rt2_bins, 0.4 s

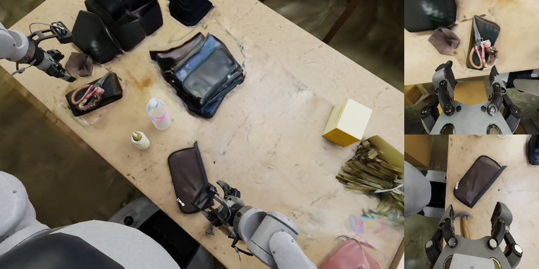R 268 -2 139, -7 63 -78, 99 11 0, 92. L 248 634 167, 26 -2 -97, -11 -99 -1, 77. Camera 240 11 891, 20 18 -96, 67 -74 0

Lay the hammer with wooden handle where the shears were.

0 112 70 101 82 122 150 61 128 128 128 128 128 128 91
